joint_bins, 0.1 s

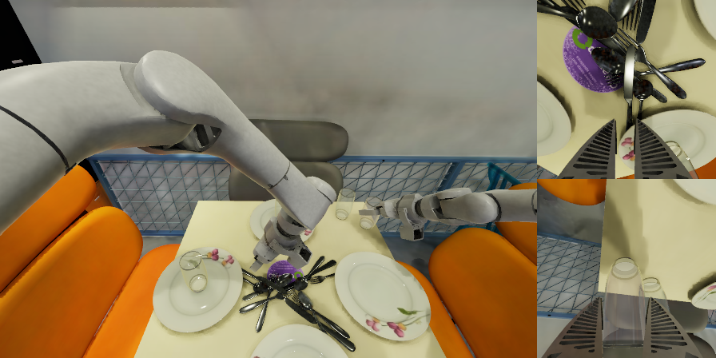R joints 44 -65 -136 -84 -82 2 0, 689 -373 94, 69 18 -70, -26 97 0, 75. L joints -53 -7 133 -94 -49 60 -39, 459 66 73, 18 36 -92, -89 46 0, 29. Base. Camera 55 19 692, 81 2 -58, 2 -100 0

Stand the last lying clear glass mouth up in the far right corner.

128 128 128 128 128 128 128 146 128 128 128 128 128 128 128 61 128 128 128
